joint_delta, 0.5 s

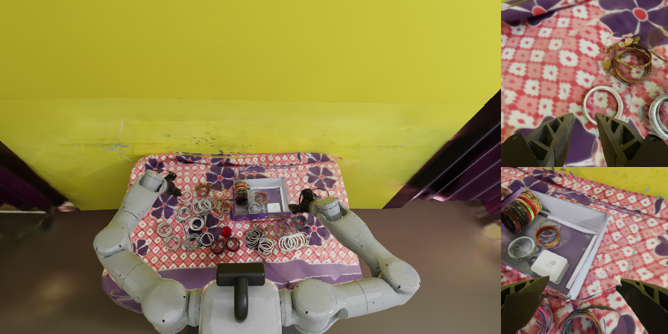R joints -20 -11 5 -110 83 36 -1, 477 -263 141, 56 32 -76, 48 -87 -1, 79. L joints 10 -37 7 -62 -64 42 -28, 575 337 69, 37 -22 -90, -51 -86 0, 23. Camera -99 -5 1279, 56 -2 -83, -1 -100 3

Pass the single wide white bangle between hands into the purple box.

L521466507550500477495501
